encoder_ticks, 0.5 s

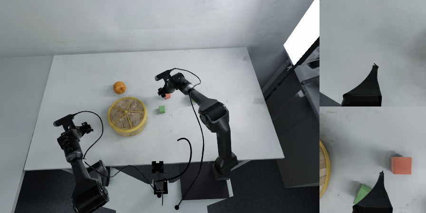R joints 29 120 -96 0 50 0, 438 -59 94, 31 17 -94, 48 -88 0, 66. L joints 31 50 -31 -5 43 5, 195 401 151, 47 24 -85, 45 -89 0, 75. Camera -163 -1 1053, 46 -1 -89, -5 -100 -1
2383,3409,956,2043,2615,2053,66,2398,2615,1693,1994,2535,2110,75

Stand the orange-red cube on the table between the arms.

2374,3412,960,2042,2614,2057,66,2398,2615,1693,1994,2535,2110,75
